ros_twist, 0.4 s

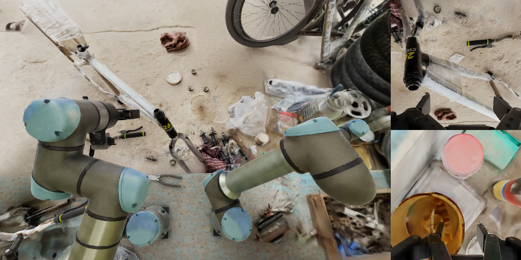R 346 -712 149, 0 0 -100, 79 62 0, 49. L 370 225 582, 49 -3 -87, 1 100 -3, 88. Camera 77 1 1135, 38 -4 -93, -4 -100 3

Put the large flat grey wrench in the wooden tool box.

right_twist: {linear: {x: 0.000, y: 0.000, z: 0.058}, angular: {x: 0.00, y: 0.00, z: 0.00}}
right_gripper: {position: 0.050}
left_twist: {linear: {x: 0.000, y: 0.000, z: 0.000}, angular: {x: 0.00, y: 0.00, z: 0.00}}
left_gripper: {position: 0.088}
